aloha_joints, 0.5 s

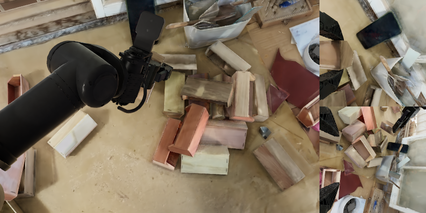R joints 23 -24 -70 -151 5 74 97, 266 -436 200, 73 34 -59, 41 -91 -1, 95. L joints -101 15 -97 -80 121 45 37, 567 -98 130, 49 -34 -80, -65 -76 -8, 59. Camera 153 17 944, 33 -11 -94, -31 -95 0
[-1.767, 0.261, -1.692, -1.402, 2.119, 0.789, 0.642, 0.62, 0.403, -0.421, -1.220, -2.640, 0.082, 1.289, 1.693, 1.00]

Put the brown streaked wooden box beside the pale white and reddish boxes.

[-1.762, 0.402, -1.668, -1.562, 2.091, 0.713, 0.686, 0.35, 0.403, -0.421, -1.220, -2.640, 0.082, 1.289, 1.693, 1.00]
